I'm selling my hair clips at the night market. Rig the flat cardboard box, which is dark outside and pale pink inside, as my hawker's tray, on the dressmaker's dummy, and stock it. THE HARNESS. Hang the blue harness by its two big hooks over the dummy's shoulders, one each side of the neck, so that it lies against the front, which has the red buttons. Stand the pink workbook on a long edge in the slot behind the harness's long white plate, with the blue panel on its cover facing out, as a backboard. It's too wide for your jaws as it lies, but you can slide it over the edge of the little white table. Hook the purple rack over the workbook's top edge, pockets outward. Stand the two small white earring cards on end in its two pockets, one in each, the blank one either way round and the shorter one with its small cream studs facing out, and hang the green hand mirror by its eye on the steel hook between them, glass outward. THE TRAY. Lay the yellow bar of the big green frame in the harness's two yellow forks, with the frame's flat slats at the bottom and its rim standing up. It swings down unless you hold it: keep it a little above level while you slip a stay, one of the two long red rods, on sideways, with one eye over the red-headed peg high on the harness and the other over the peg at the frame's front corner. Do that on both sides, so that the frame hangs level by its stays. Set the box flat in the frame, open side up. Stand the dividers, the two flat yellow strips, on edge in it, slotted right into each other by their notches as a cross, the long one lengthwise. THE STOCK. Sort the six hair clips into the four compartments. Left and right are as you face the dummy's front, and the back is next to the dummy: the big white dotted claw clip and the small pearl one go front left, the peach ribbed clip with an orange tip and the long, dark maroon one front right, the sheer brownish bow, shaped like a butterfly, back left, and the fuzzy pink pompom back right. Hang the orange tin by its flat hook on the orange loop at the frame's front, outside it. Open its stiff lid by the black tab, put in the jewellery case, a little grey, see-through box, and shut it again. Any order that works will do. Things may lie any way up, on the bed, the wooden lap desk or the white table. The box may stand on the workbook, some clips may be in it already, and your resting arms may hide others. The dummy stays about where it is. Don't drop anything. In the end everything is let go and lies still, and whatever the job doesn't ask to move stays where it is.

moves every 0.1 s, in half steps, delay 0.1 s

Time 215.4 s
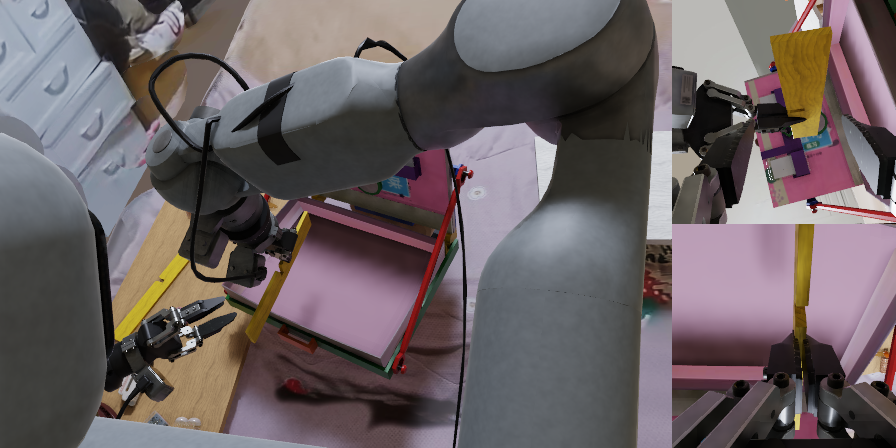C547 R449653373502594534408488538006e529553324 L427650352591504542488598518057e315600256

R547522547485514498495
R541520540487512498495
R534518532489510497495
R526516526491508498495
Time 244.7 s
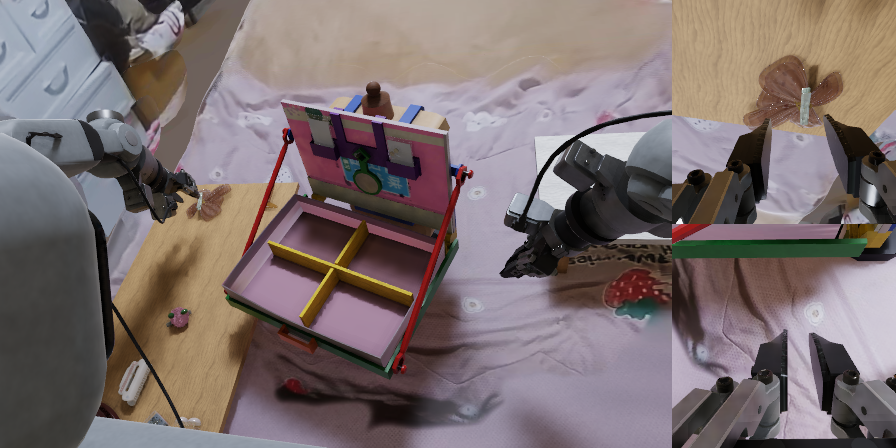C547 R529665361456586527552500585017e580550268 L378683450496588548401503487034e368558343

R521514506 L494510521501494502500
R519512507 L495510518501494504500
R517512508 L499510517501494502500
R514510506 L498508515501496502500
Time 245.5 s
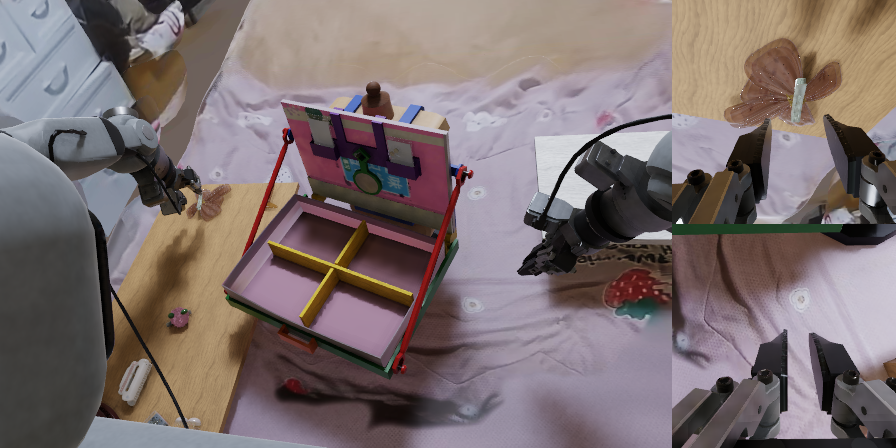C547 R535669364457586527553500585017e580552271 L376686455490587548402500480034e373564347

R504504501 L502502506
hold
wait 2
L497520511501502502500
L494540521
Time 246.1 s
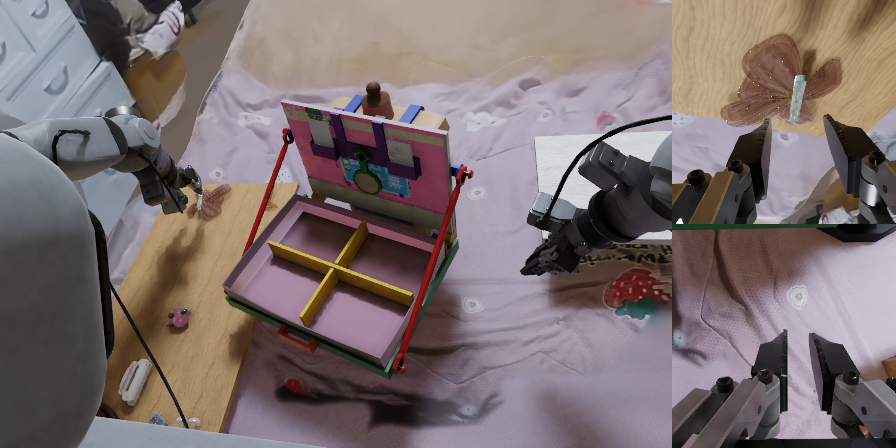C547 R536670364457586527553500585017e580552272 L376687457490587549402500480034e374568348

L491546519500504500500
L491538519
L492532521
L498534521
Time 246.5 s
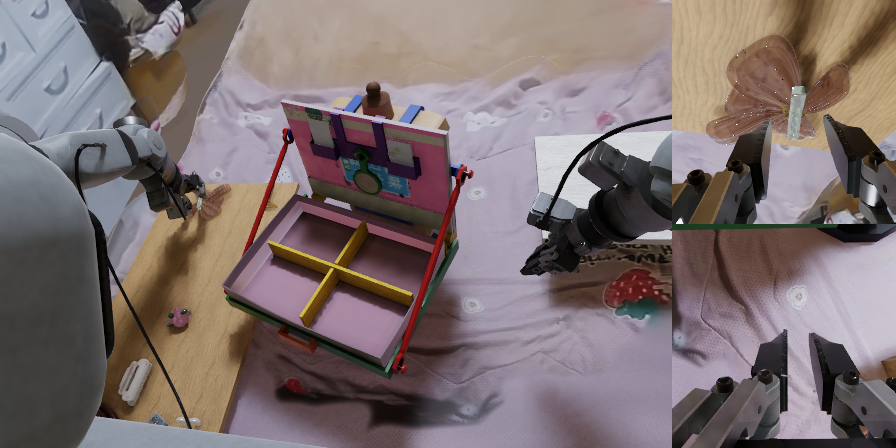C547 R536670364457586527552500585017e580552272 L374696460491587548402500482034e376575351

L498520513501500502467
L497506505501500502467
L501498502500500500478
L501498502500500500491
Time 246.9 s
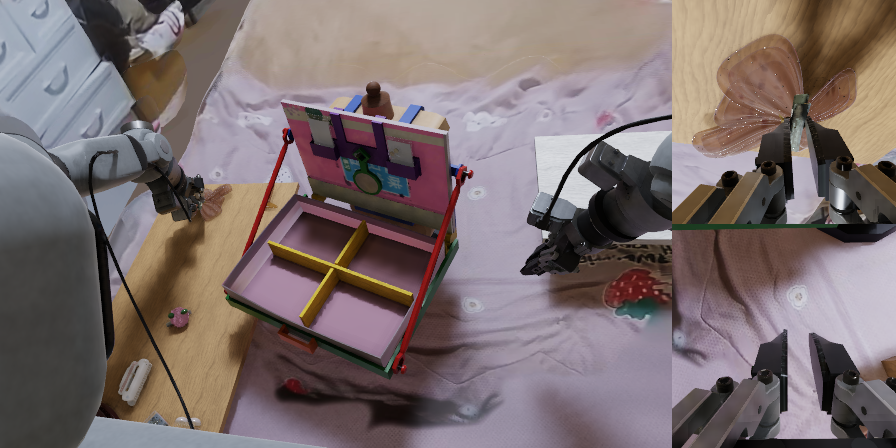C547 R536670364457586527552500585017e580552272 L374698462490587548402499482009e378579352

L501500502500500500492
L500500500500500500492
hold
L500478500
L500454500
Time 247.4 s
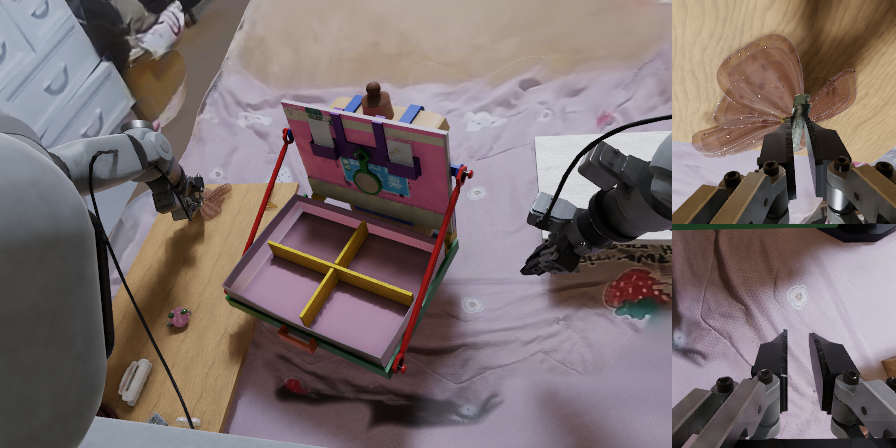C547 R536670364457586527552500585017e580552272 L374698462490587548402499482008e378578352

L497440503
L496442499
L497470497
L498490499
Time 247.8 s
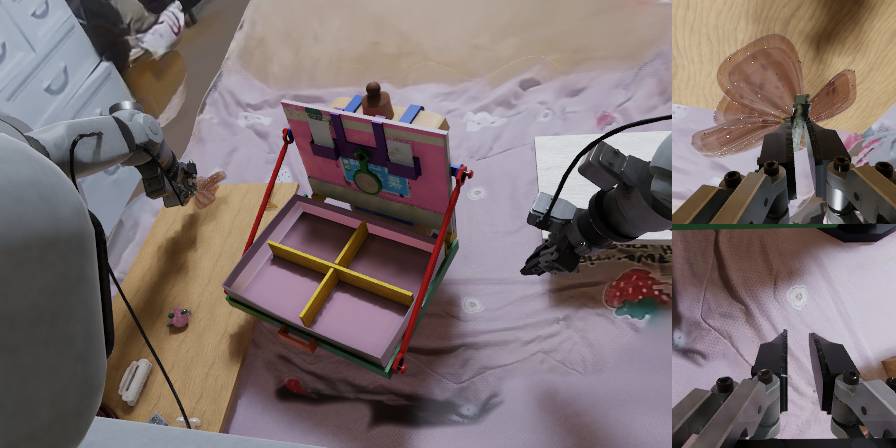C547 R536670364457586527552500585017e580552272 L375686463490587549402500482008e377572350

L496504495
L496504495
L494504495
L495502497
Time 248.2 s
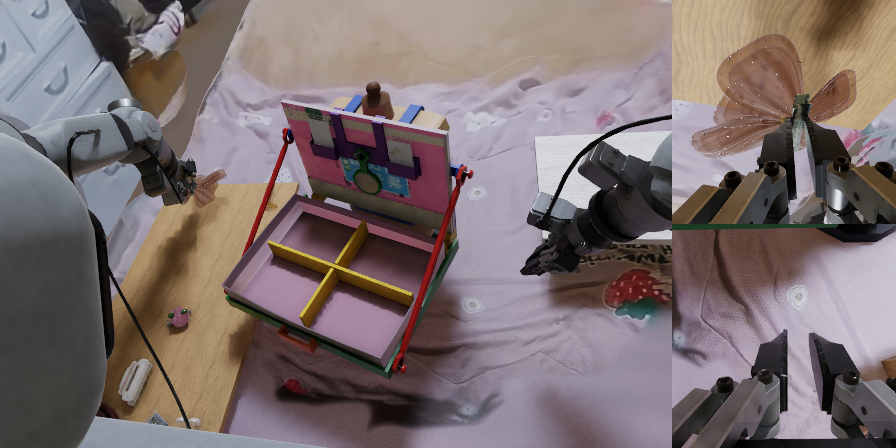C547 R536670364457586527552500585017e580552272 L375687462491587548402499482008e376571350

L496500499
L496500499
L496500499
L496500499
L496500499
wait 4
L523494479497502490493
L544488460493506483493
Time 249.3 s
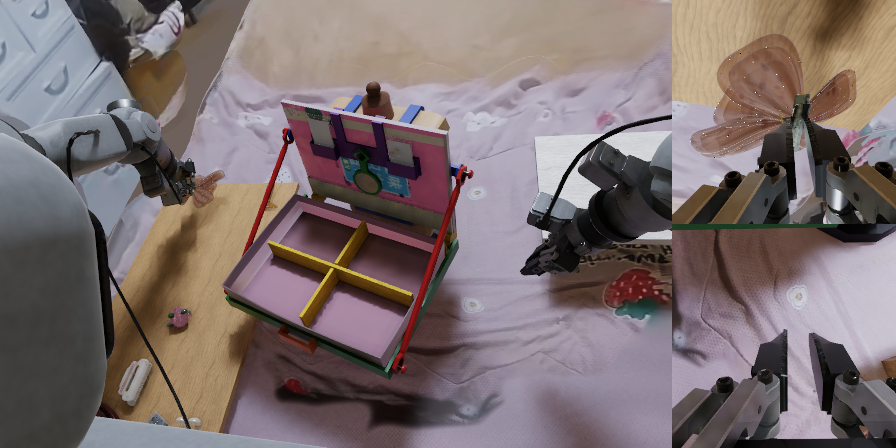C547 R536670364457586527552500585017e580552272 L375687461491587548402500482008e376570350

L535488471497504488493
L542468458495504485493
L555450432493504477493
L557424425498502478493
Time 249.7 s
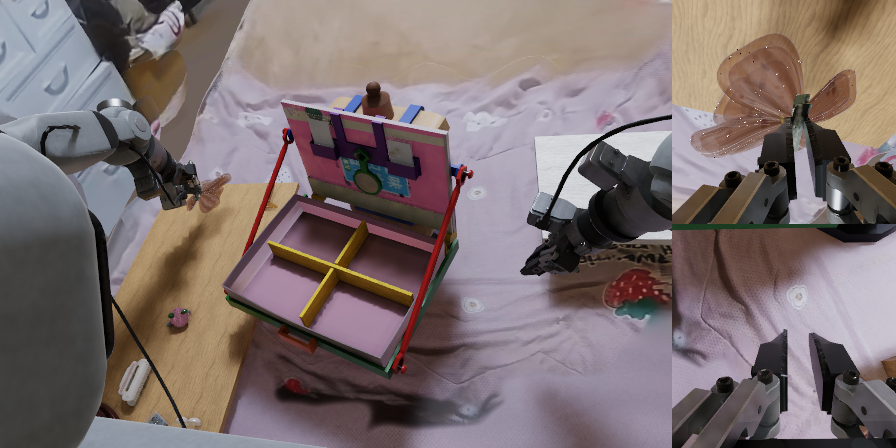C547 R536670364457586527552500585017e580552272 L382683452502589545402510484008e370562345

L561420424501502481493
L565420422502506487493
L563424425502506493493
L575428428504510499493
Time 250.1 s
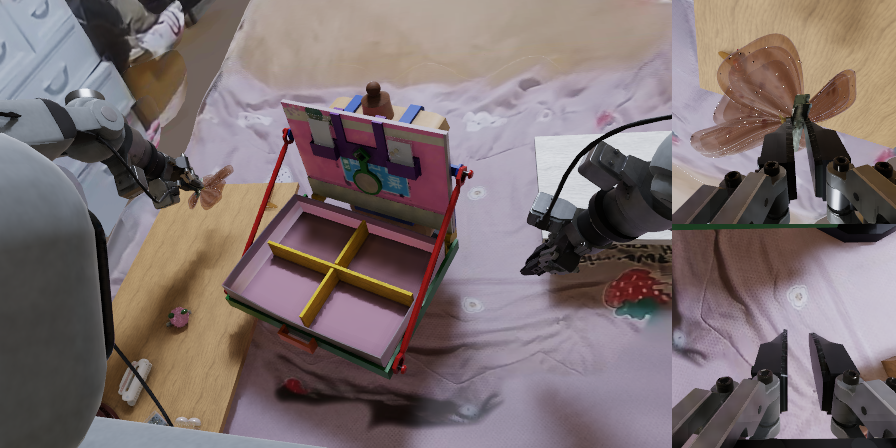C547 R536670364457586527552500585017e580552272 L394665436513588545403521487008e360546333

L580430432504512501493
L572446439505512503493
L561458453506512505493
L558466456504512505493
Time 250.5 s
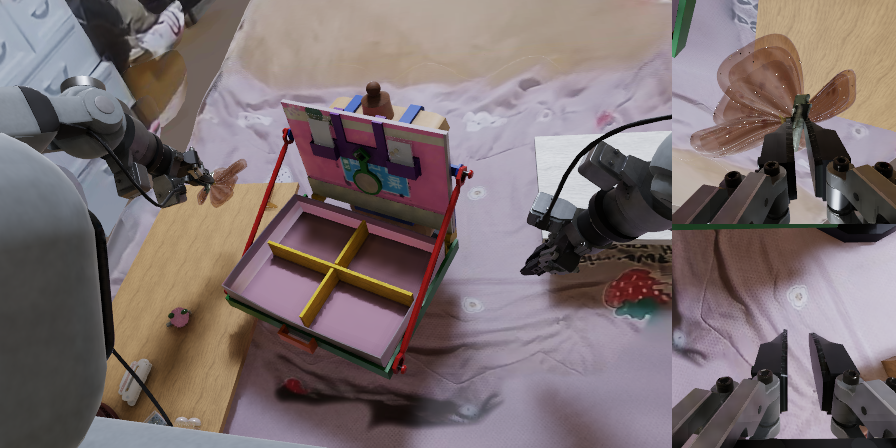C547 R536670364457586527552500585017e580552272 L406654426514587547402520494008e358537325

L541474471503508503493
L545476470504510505493
L549478462505512509493
L564472456505516511493
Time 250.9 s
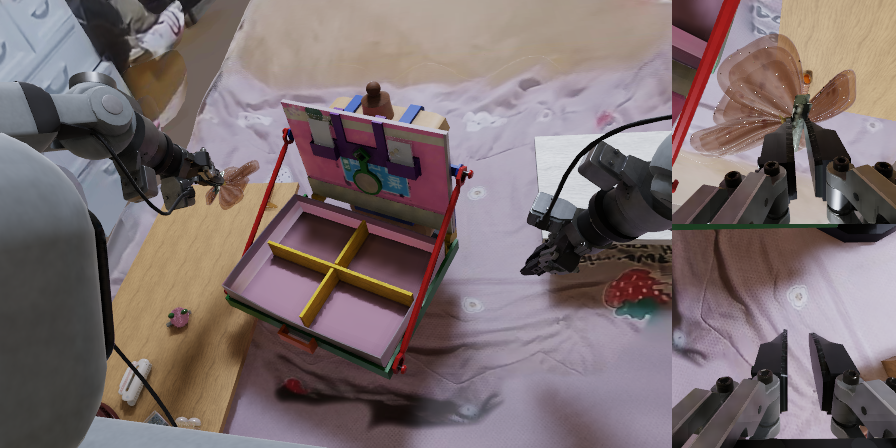C547 R536670364457586527552500585017e580552272 L415649419514586549401516500008e360532322

L545482468504510507493
L547490469504512507493
L554496463503516512493
L569494457504518513493
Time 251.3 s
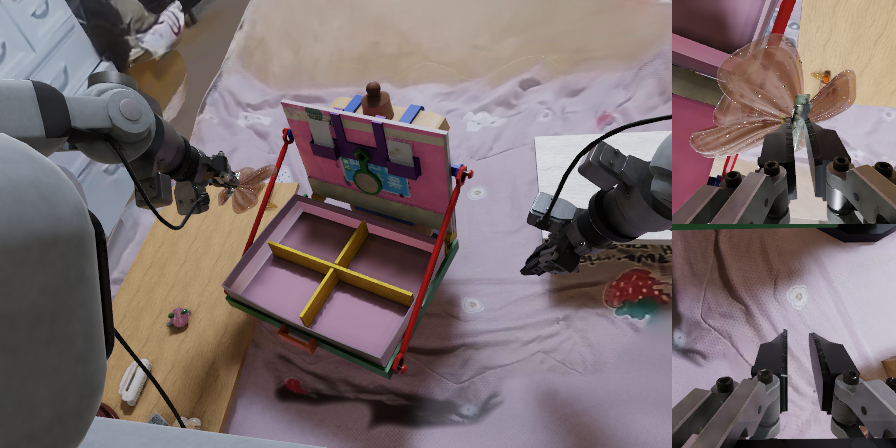C547 R536670364457586527552500585017e580552272 L424646412512585550401509509008e365527321

L548496471503512510493
L548516479500512508493
L554532486500512508493
L566542483501514510493
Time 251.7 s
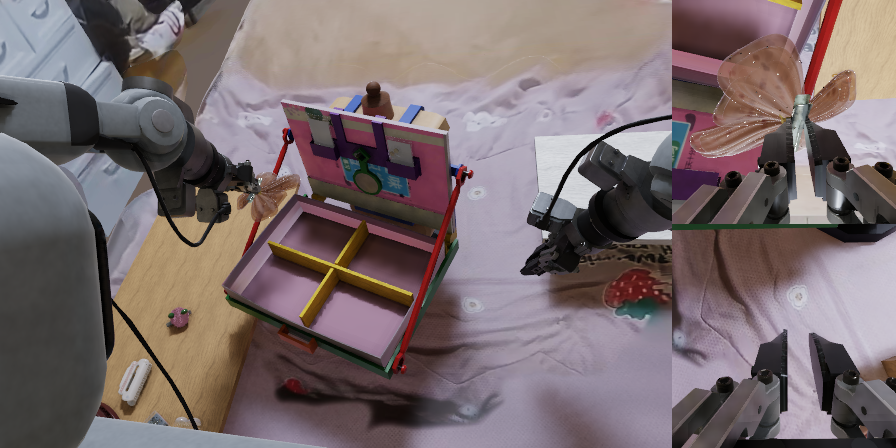C547 R536670364457586527552500585017e580552272 L435648407511585551402501519008e373525322

L541528490500510506493
L535536500497506503493
L537548512
L543558512496504501493
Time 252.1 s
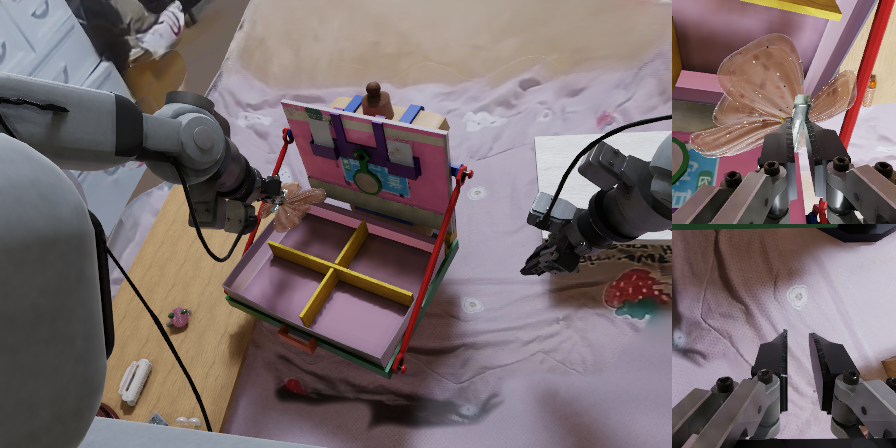C547 R536670364457586527552500585017e580552272 L443655406510586550403497524008e382527329

L528560510e515548544
L517558509e502550541
L509540502
L506534500
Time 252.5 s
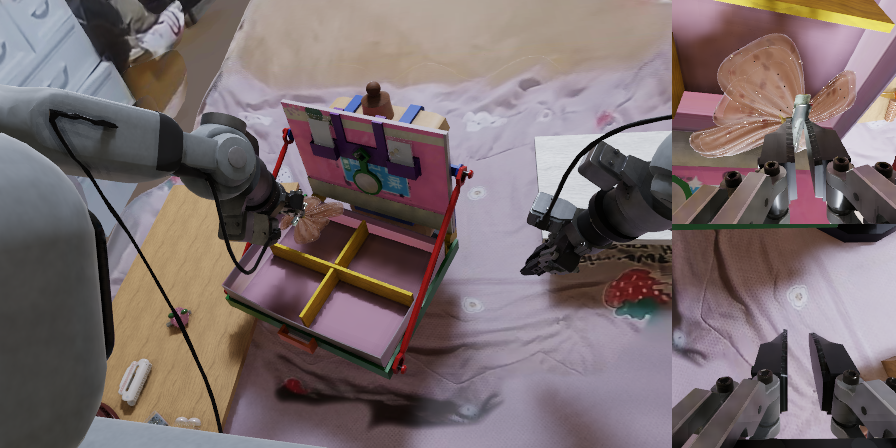C547 R536670364457586527552500585017e580552272 L448667407510587548403497526008e386536337

L505532503
L503538497
L500524500e491522513
L501518502e487522512
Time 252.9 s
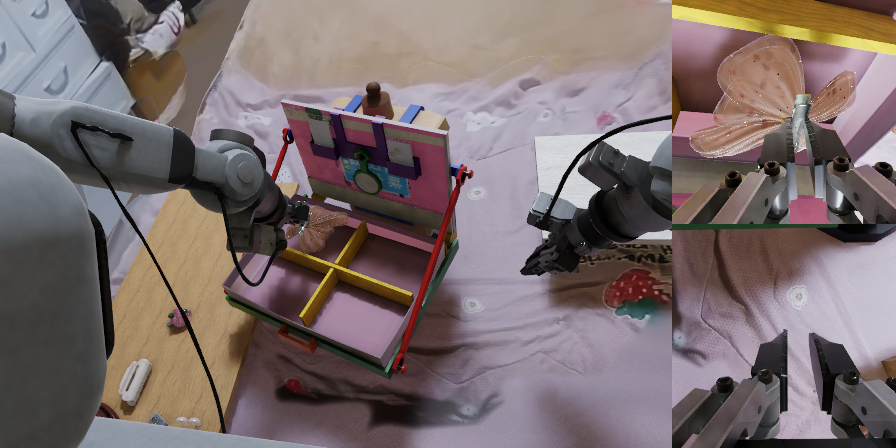C547 R536670364457586527552500585017e580552272 L448673407510587548404497526008e387539340

L504516501
L504518501
L503514503
L502514501
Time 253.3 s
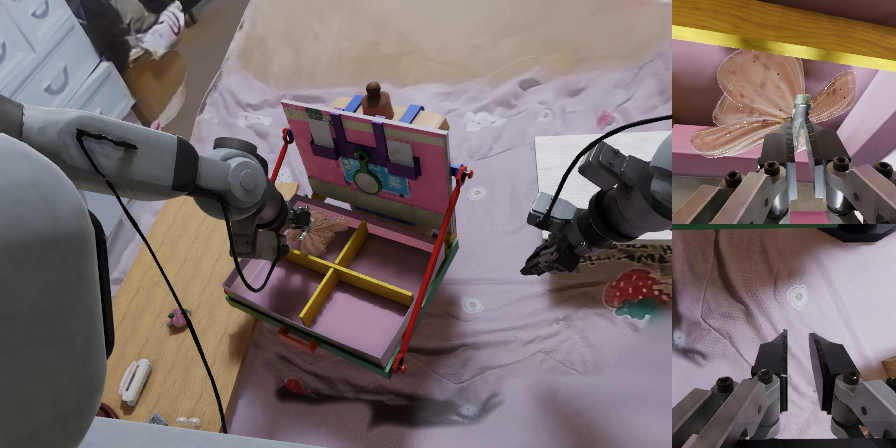C547 R536670364457586527552500585017e580552272 L448676407510587548403497526007e386543342

L502516501
L502516501e492518509
L502508501e491514505
hold
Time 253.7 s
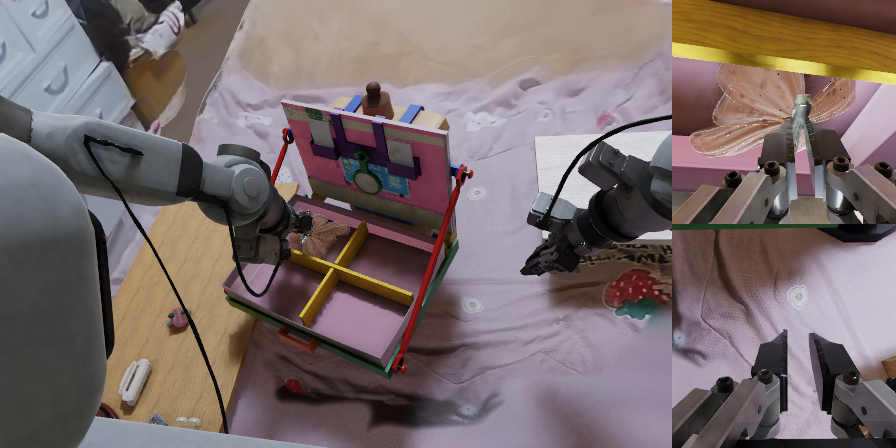C547 R536670364457586527552500585017e580552272 L448679407510587548403497526007e386545343

hold
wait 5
L500500500499500498516
L500500500499500498516
L500500500500500500513
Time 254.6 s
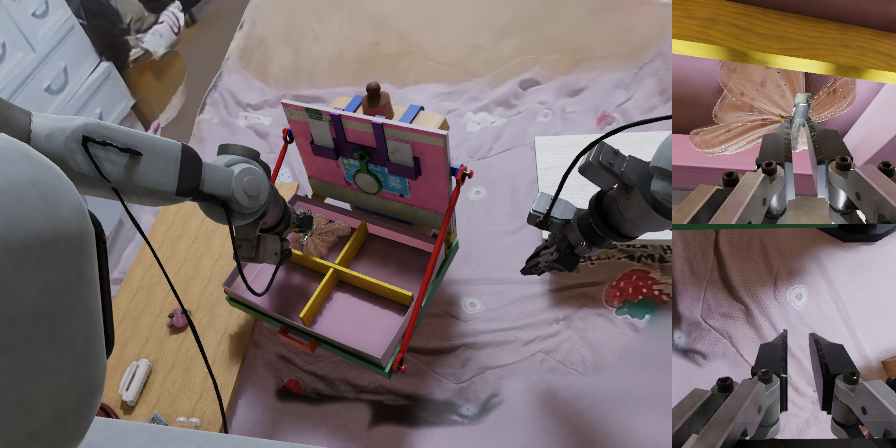C547 R536670364457586527552500585017e580552272 L448679408511587548403498526014e385546343

hold
hold
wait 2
L496478487
L494454473
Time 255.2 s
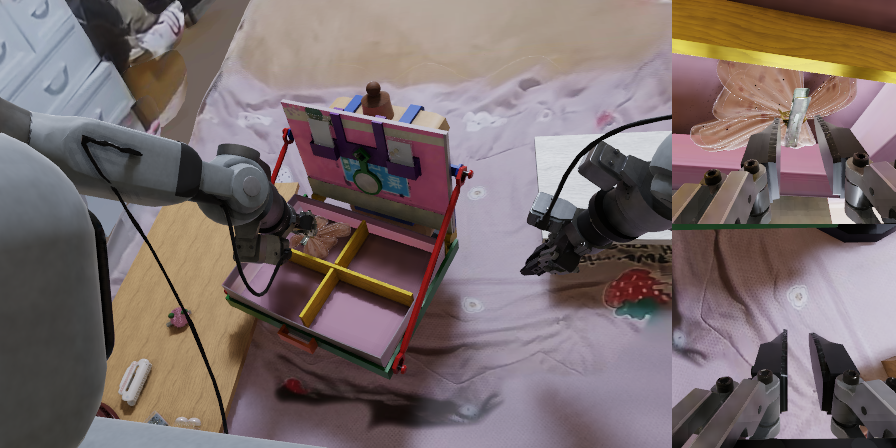C547 R536670364457586527552500585017e580552272 L448678407511587548403498526022e384545342

L476444461496500499500
L457448454492500500500
L439462457492498500511
L438476460490496501511
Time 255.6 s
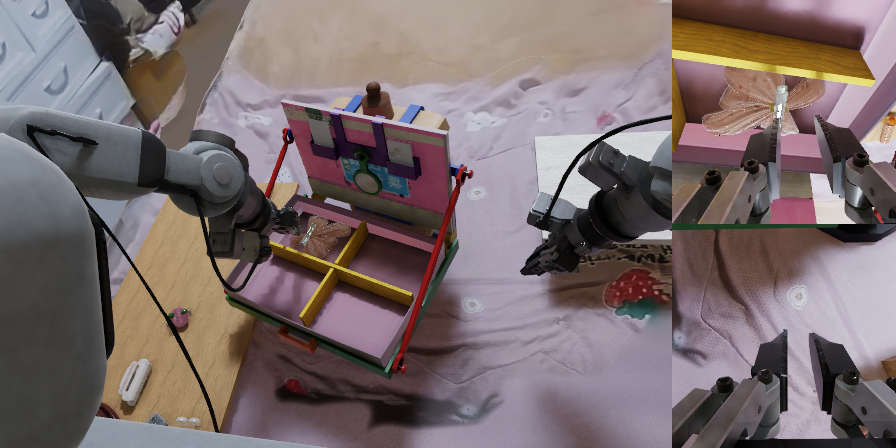C547 R536670364457586527552500585017e580552272 L442668400510589545403498526024e377538336

L436482461488496503508
L460486476494498502500
L457490475494498500500
L446494464490498501500
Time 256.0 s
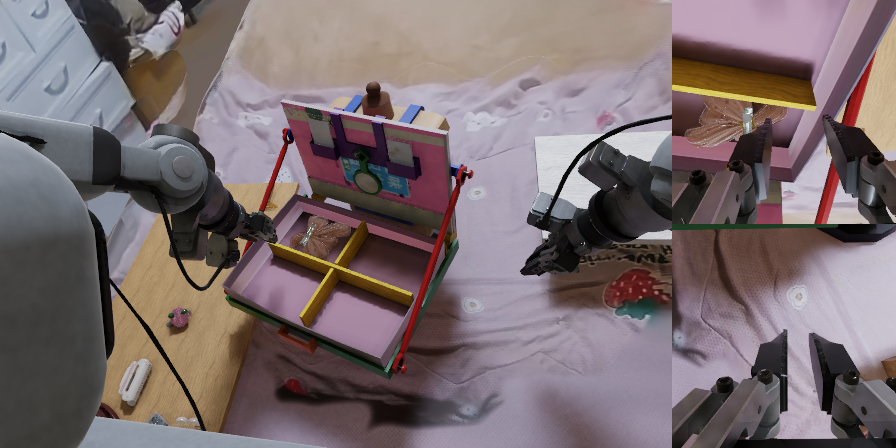C547 R536670364457586527552500585017e580552272 L431665393509592539403499524033e367534328

L435492463490496501500
L459494475494498502500
L459498475494498502511
L446500466490498501511
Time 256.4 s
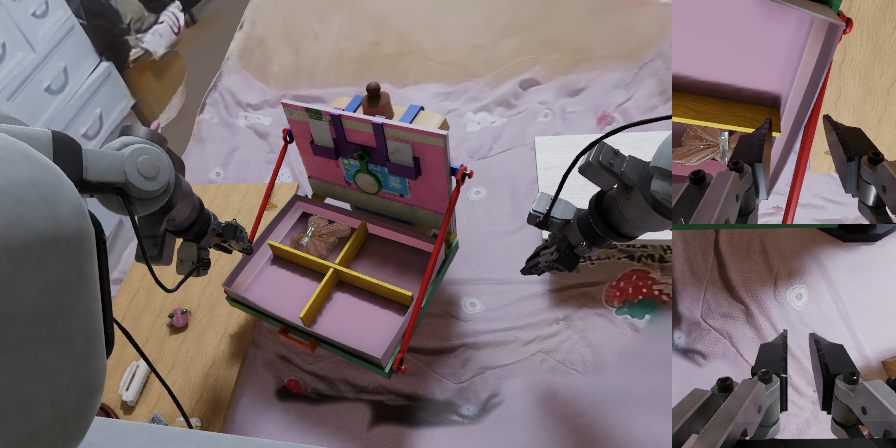C547 R536670364457586527552500585017e580552272 L421663387507594534403499522036e359533322

L434500461488498501508
L459500475494498502500
L461504474494498500508
L447508463490498501508
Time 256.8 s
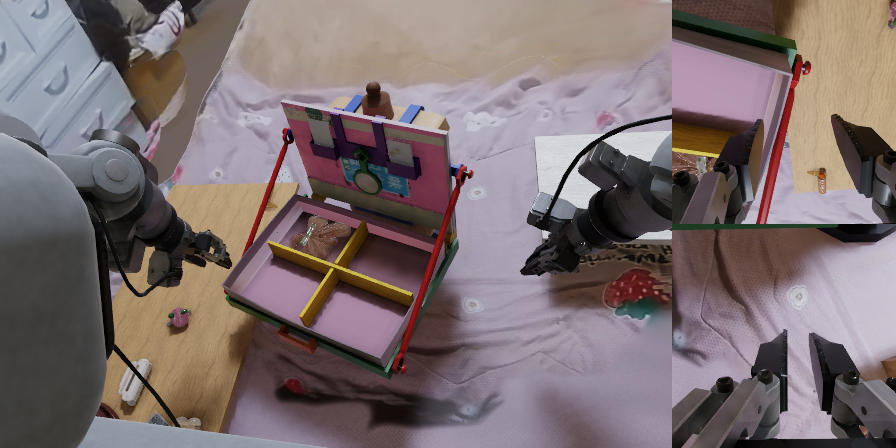C547 R536670364457586527552500585017e580552272 L412664382505596529402499521045e353533317

L434510461490496501505
L461506474494498500500
L461510474492498500500
L450514467490498501500
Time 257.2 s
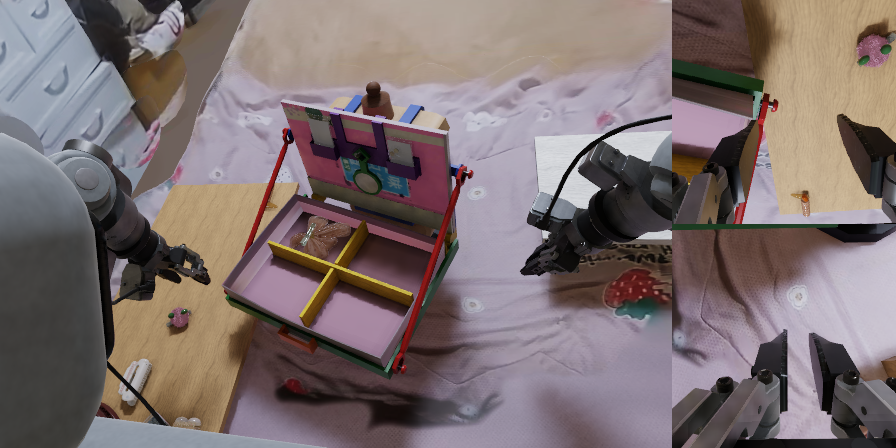C547 R536670364457586527552500585017e580552272 L401665376504597522402500520051e346534310

L438520460490496501500
L463512473494498500500e497490482
L463516473492498500500e505486488
L447522470490498503500
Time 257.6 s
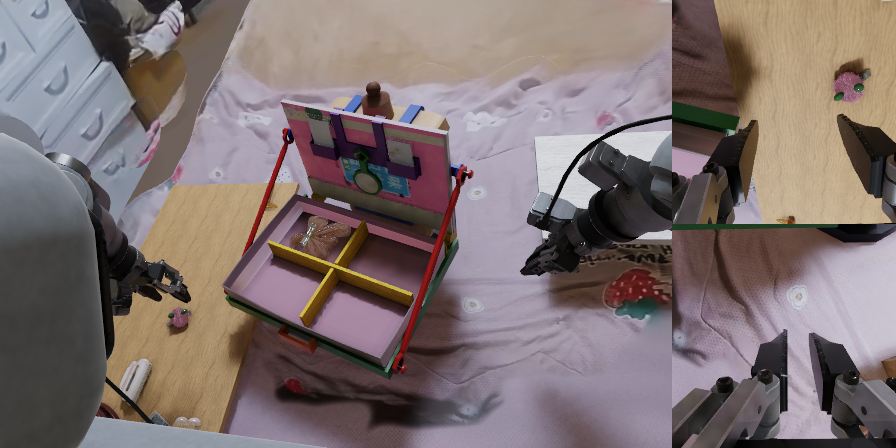C547 R536670364457586527552500585017e580552272 L392668370504598517402500519051e342535306

L437528462490494503500
L462516476494496502500
L463520475494498500500e512484499
L454528470492498500500e516482499
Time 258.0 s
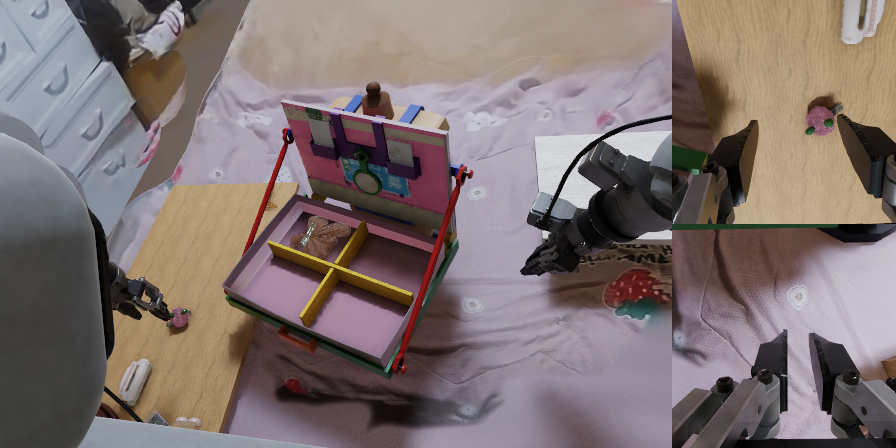C547 R536670364457586527552500585017e580552272 L383672365502599512401500517051e340535304

L433534464488496503500
L460520476492498502500
L467522481494496500500e517488509
L462526478494498500500e525484515
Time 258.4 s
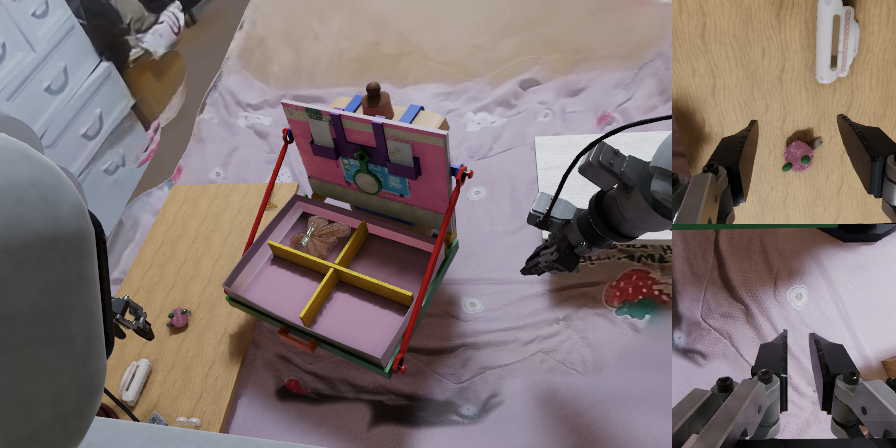C547 R536670364457586527552500585017e580552272 L374677360501600506401500516051e341534304

L452530472493498504500
L464524477494496502500
L480516487e522490517
L482514489496498501500e532484522
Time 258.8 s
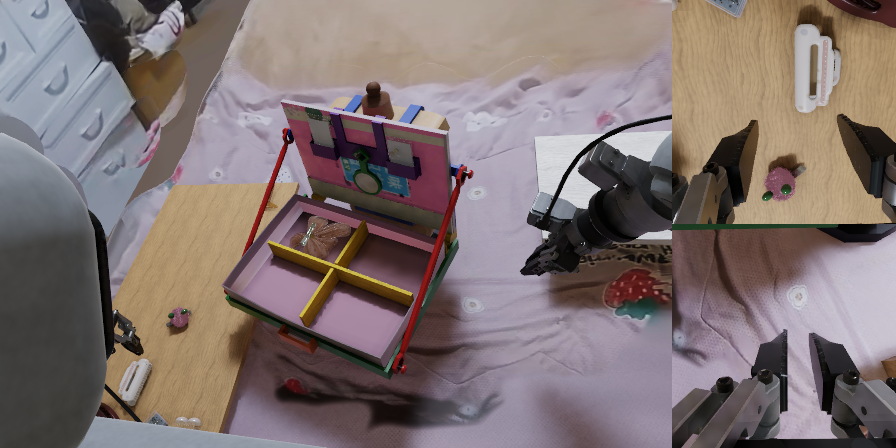C547 R536670364457586527552500585017e580552272 L367682356501600503401500515051e344533306

L478512488
L484512488
L487510491e522492517
L489510491498500499500e530488523
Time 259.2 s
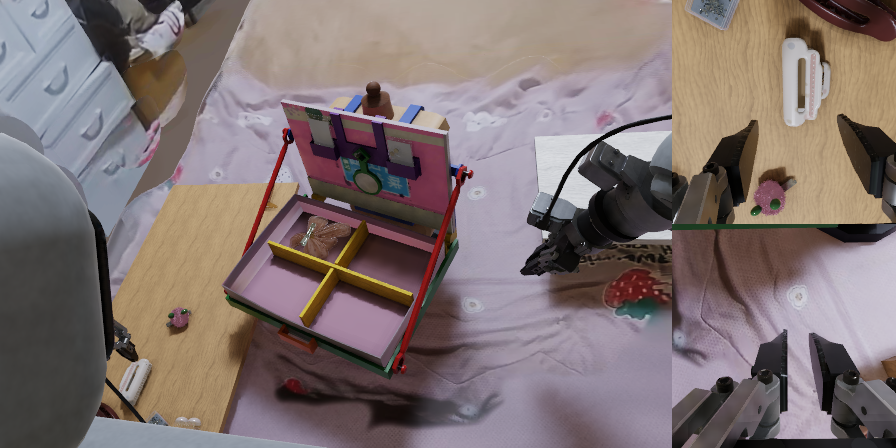C547 R536670364457586527552500585017e580552272 L364684354500600501401500514051e347531309

L482510489
L485510492496498501500
L492508494e517496516
L497504497e519494513
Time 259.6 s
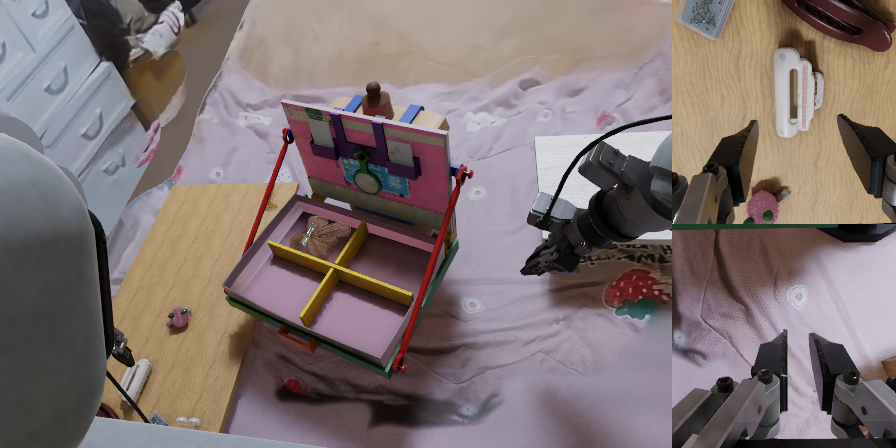C547 R536670364457586527552500585017e580552272 L362686353500600499401500514051e351530311

L495502497
hold
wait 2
L500522494500506500500
L501546489501514502500
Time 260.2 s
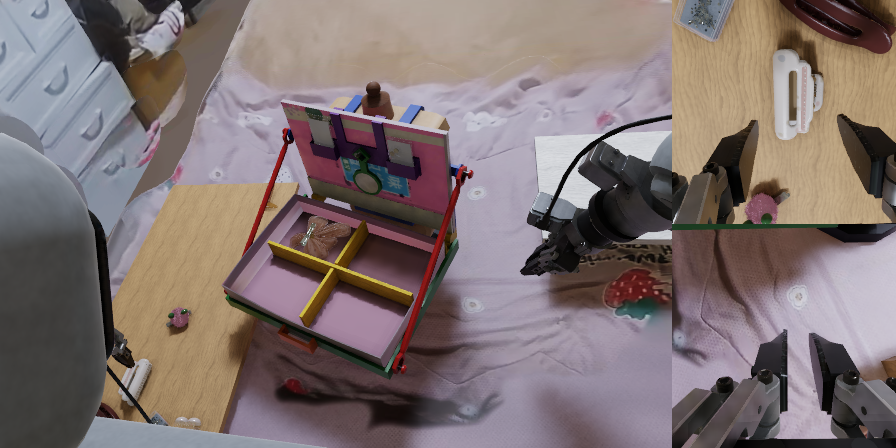C547 R536670364457586527552500585017e580552272 L361687353499600499401500515051e353531314

L505552488500510500500
L505544490499506498500
L501540498e498528528
L502540499e500530527
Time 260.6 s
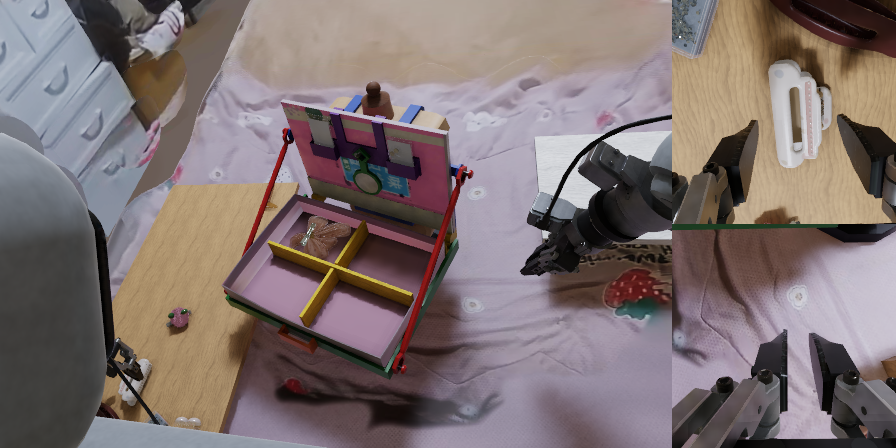C547 R536670364457586527552500585017e580552272 L362696351499600500402499521051e351536318

L502524499498500501460
L502508499498500501460
L501500502500500500460
L500498500500500500469
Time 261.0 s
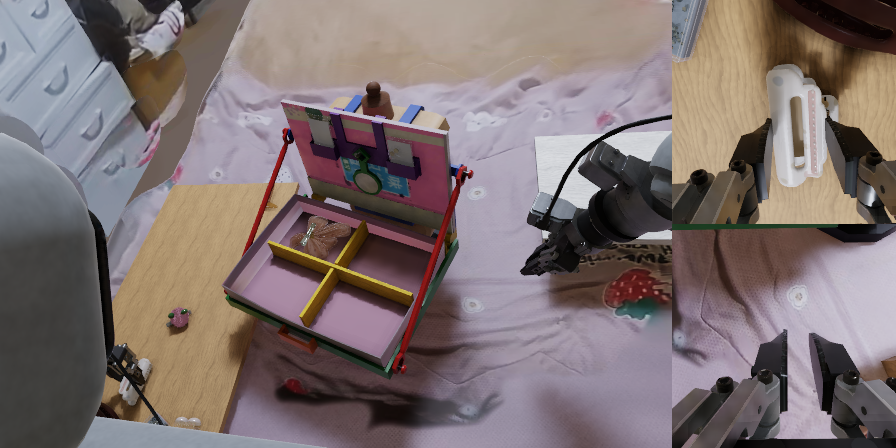C547 R536670364457586527552500585017e580552272 L362700351499600499402499521032e351539321

L500498500500500500469
L500500500500500500469
L500476500
L500454500
L502442501
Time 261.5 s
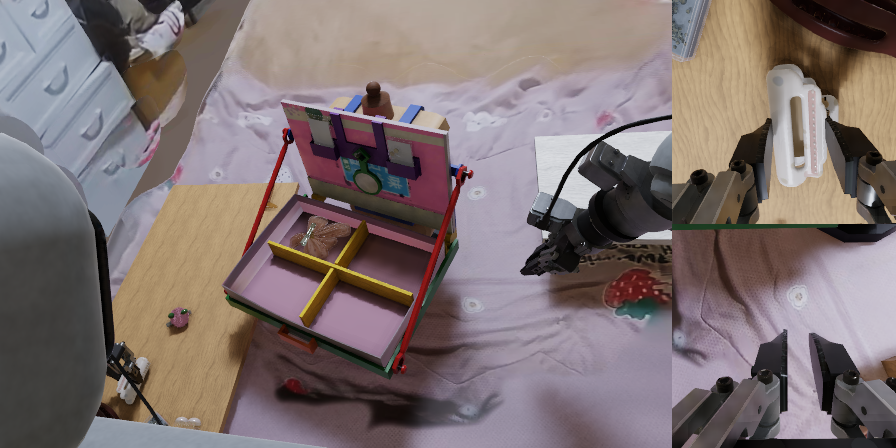C547 R536670364457586527552500585017e580552272 L362697351499600499402499521032e351537320

L501444498
L501468498
L501490498
L503500495
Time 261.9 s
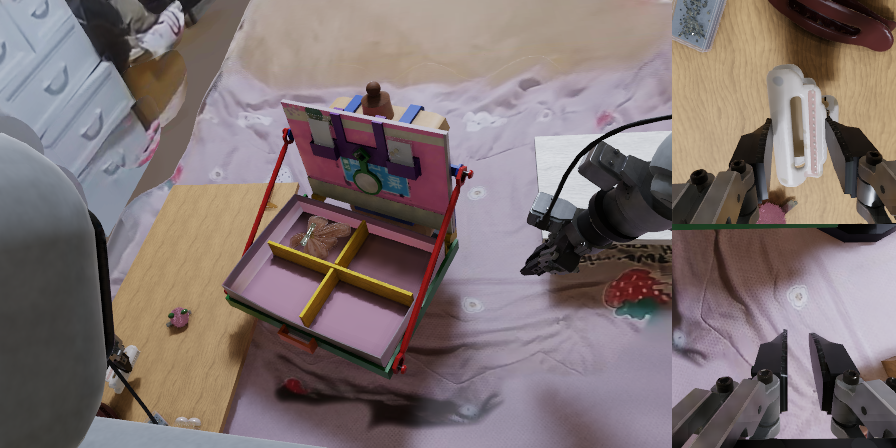C547 R536670364457586527552500585017e580552272 L362689352499600499402499521032e353531315

L503500497
L503500497
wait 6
L523478506
L543458512
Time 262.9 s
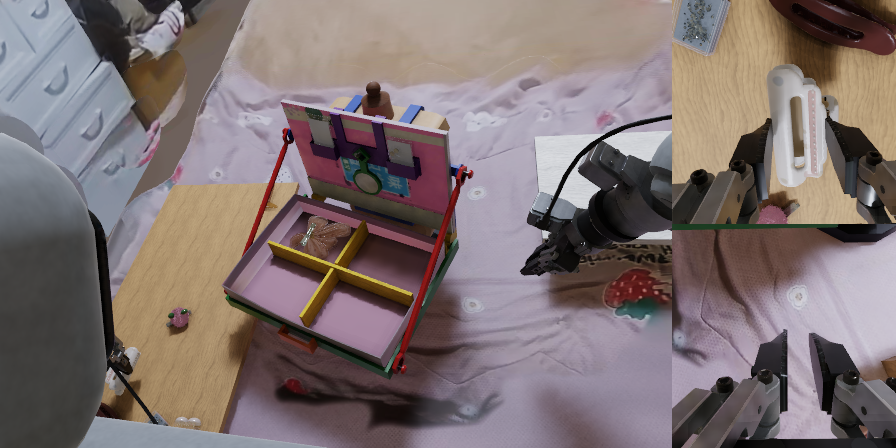C547 R536670364457586527552500585017e580552272 L363688351499600499402499521032e355530315

L572440525502504501490
L585432527e575448494
L596432530e589448497
L596436530502506499490
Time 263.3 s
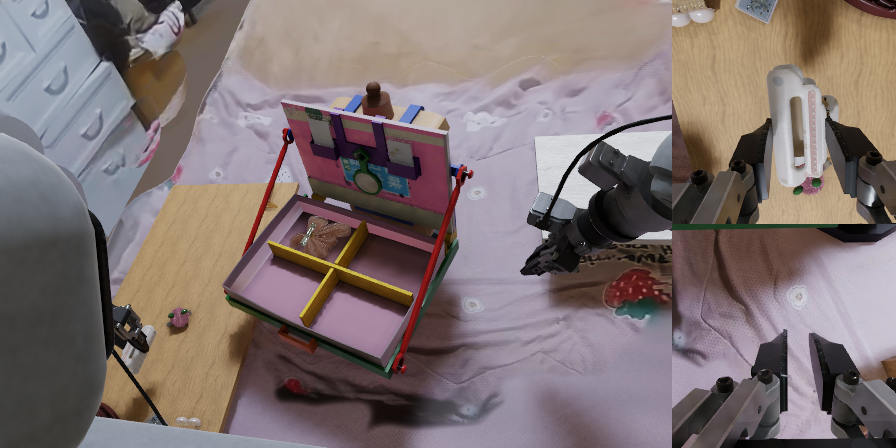C547 R536670364457586527552500585017e580552272 L377676355499600499402499521032e365522313

L585450525
L569462523e569476500
L563470521e568480503
L541480517
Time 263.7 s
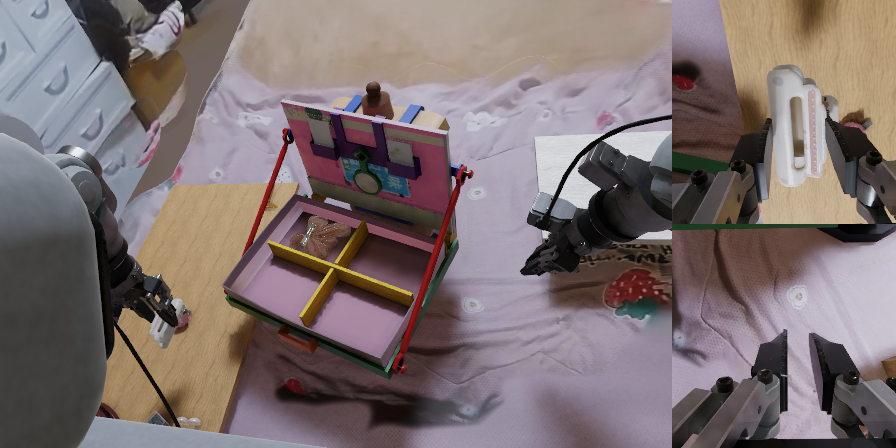C547 R536670364457586527552500585017e580552272 L395666360499600499403499523032e380515313

L543484519501504502490
L556482521
L570478525
L545486518e502504506
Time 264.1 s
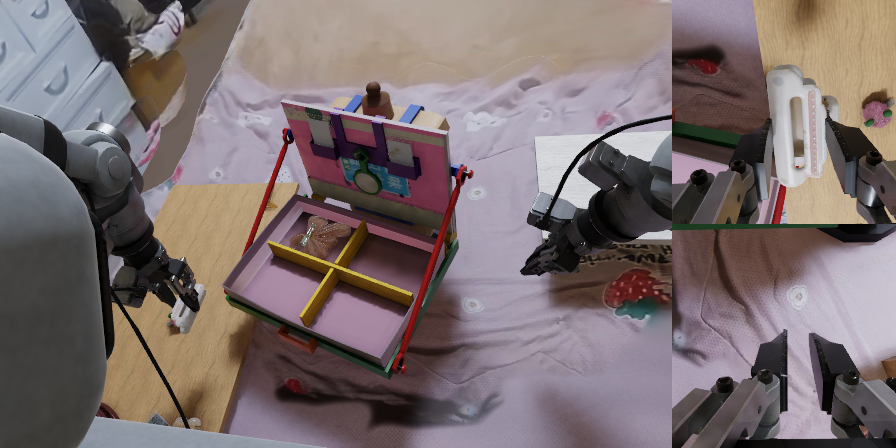C547 R536670364457586527552500585017e580552272 L406662363498600499403499524032e388513313

L547490519e491510513
L564492521
L574492526502504499490
L549494519e499514519
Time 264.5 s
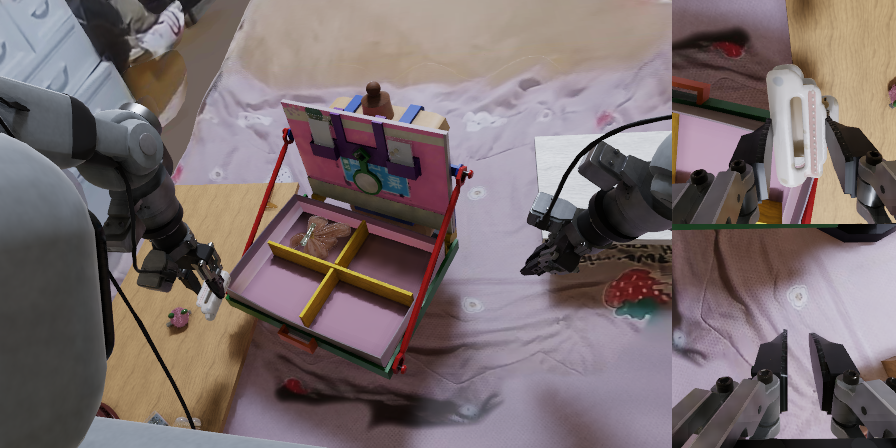C547 R536670364457586527552500585017e580552272 L418660366498600499403498524032e392515316

L549500519e485520527
L566504520
L576506523499504498490
L549504519e496524530
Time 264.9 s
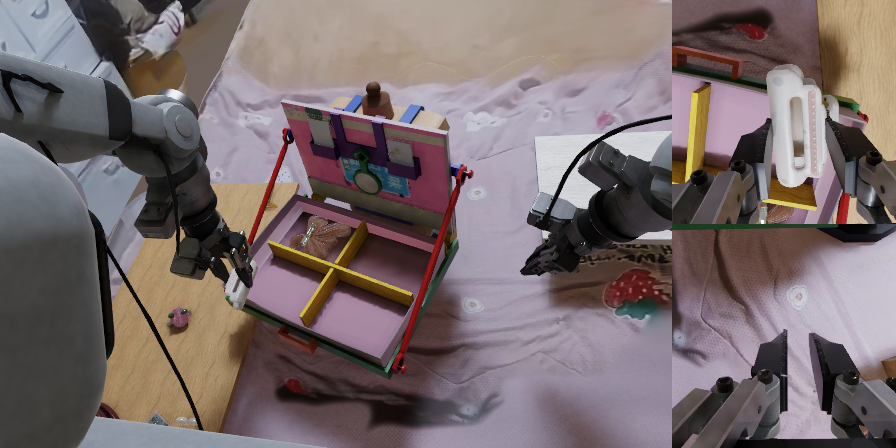C547 R536670364457586527552500585017e580552272 L428660369498600499403498525032e394517320

L550508521e484532538
L566514520
L576516523
L549532519502502501490e503544547
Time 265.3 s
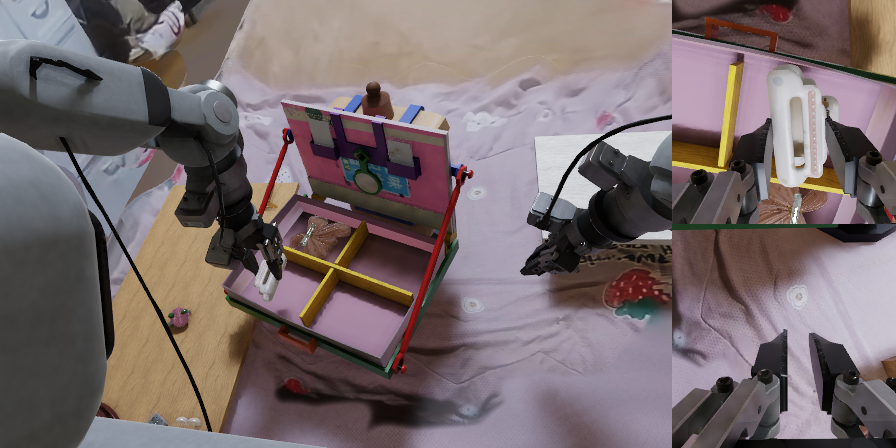C547 R536670364457586527552500585017e580552272 L439663372498600499403498526032e396522326

L530546516e477556555
L519534501
L509530502
L502532506e469540530
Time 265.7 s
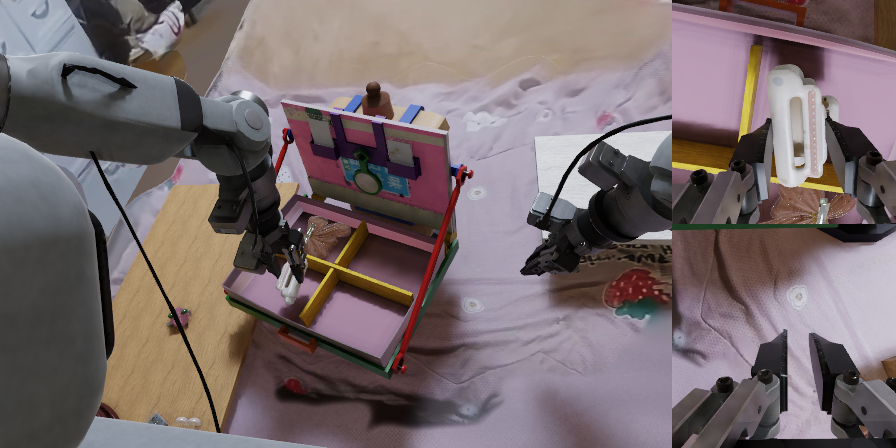C547 R536670364457586527552500585017e580552272 L445669373497600500404497527032e396530334

L499536502e460548535
L504522501
L504518501
L501518504
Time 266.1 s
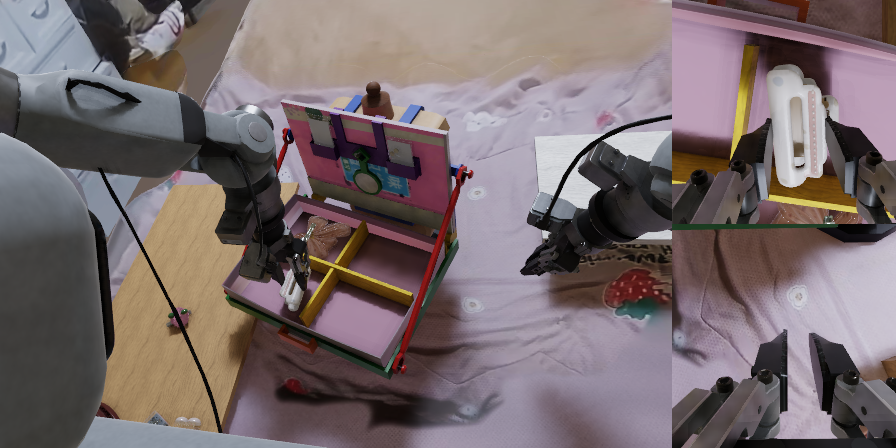C547 R536670364457586527552500585017e580552272 L444675374497600500404497527032e391537339

L501518502e476530518
L499516504e472532517
L505516503
L503516503
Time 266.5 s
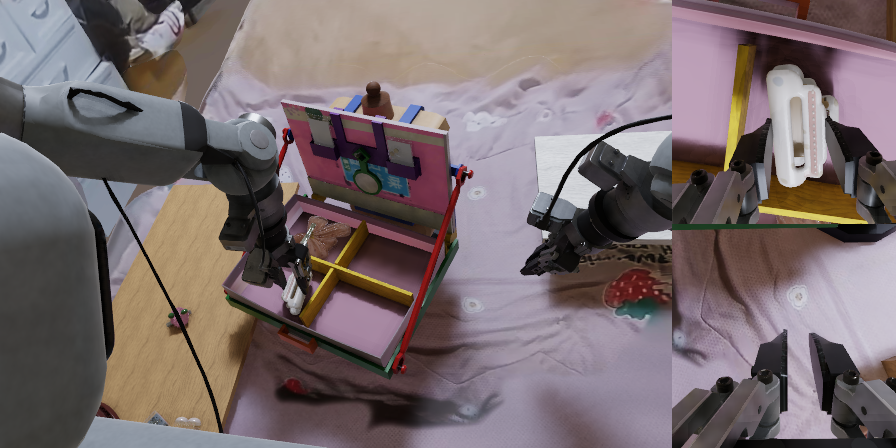C547 R536670364457586527552500585017e580552272 L444679373497600500404497527032e389541341

L501514504
L501508504e488516508
L499502504e487512506
L501500504
